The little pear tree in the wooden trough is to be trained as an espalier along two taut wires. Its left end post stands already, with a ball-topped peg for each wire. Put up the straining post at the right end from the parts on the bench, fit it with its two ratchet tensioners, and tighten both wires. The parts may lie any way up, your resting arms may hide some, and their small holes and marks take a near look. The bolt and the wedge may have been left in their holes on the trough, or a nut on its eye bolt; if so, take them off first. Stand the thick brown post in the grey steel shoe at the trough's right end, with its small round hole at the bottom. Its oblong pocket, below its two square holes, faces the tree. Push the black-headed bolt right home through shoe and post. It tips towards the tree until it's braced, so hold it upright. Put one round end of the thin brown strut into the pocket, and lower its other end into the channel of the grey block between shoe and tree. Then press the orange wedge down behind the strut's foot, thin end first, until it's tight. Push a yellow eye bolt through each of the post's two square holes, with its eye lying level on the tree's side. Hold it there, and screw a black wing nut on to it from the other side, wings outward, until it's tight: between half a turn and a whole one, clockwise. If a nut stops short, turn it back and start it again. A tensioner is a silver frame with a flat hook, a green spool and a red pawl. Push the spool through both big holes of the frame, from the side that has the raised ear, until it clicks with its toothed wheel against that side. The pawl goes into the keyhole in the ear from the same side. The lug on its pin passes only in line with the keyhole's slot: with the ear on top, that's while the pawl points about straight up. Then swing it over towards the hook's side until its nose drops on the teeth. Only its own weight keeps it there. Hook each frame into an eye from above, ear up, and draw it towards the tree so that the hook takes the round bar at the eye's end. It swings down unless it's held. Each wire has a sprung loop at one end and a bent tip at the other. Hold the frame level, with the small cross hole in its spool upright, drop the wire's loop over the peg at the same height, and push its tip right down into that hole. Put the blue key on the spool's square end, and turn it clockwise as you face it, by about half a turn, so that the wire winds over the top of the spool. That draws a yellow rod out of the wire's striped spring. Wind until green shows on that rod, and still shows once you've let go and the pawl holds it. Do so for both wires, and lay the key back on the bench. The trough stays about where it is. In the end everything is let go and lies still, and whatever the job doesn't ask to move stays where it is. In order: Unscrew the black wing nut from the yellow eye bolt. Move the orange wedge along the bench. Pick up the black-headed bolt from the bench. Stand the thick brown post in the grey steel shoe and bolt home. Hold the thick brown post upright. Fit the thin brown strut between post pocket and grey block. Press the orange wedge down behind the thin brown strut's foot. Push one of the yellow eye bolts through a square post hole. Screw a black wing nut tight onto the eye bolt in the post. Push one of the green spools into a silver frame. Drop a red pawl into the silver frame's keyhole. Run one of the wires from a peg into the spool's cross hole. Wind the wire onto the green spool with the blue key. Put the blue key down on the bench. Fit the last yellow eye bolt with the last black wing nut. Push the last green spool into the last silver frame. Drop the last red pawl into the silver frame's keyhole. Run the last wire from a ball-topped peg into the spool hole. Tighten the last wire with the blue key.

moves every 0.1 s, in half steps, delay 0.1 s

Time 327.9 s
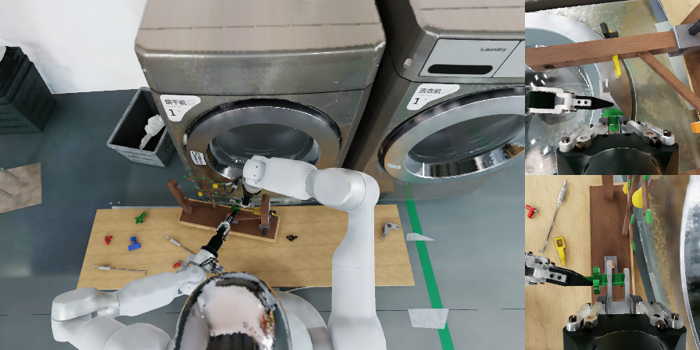C562 R475791369477597505523500597030e547659322 L468789360547511588485599496012e365730261

R487502481 L497500514
R485502479 L497500514
R485502479 L497500514
R486502477494498504490 L497498514502498500490
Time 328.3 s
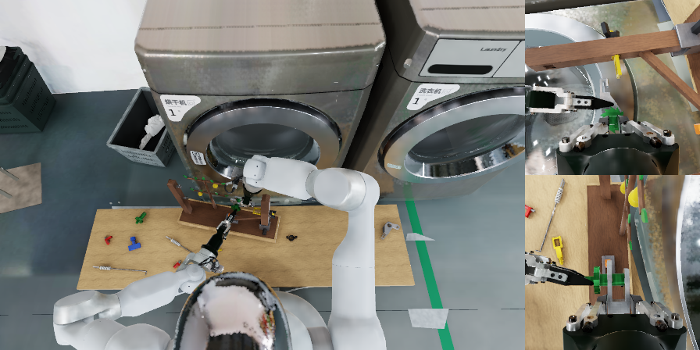C562 R476790370477597506524499597030e547659322 L468789362548509587486599498012e366732259

R484502475494498504490 L497496516506498500490e509516489
R484502473494498504490 L497496516e507518486
R484502473494498504490 L497496516502500498490
R487502481 L499496512
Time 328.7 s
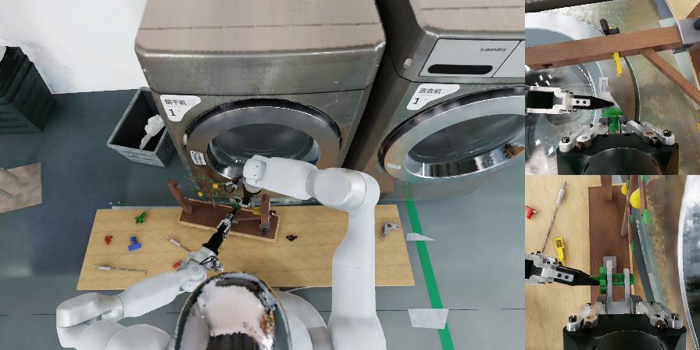C562 R475790369476597505524500597030e547659322 L468789363548507588486599500012e367734258

R489502483 L499496512
R489502481 L499496512
R489502479 L497496510
R487502479 L497496510e503506492
